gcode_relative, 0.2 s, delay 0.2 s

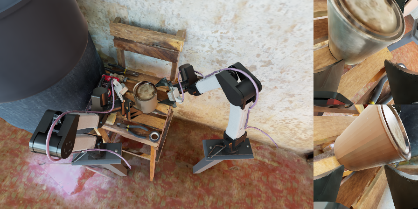R 271 20 61, -24 94 -24, 63 34 70, 87. L 203 126 60, 37 -88 -30, -77 -47 44, 87. Camera -196 39 868, 45 -2 -89, -4 -100 0

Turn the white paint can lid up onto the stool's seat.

T2 G91 G1 X0.4 Y-0.3 Z-0.2
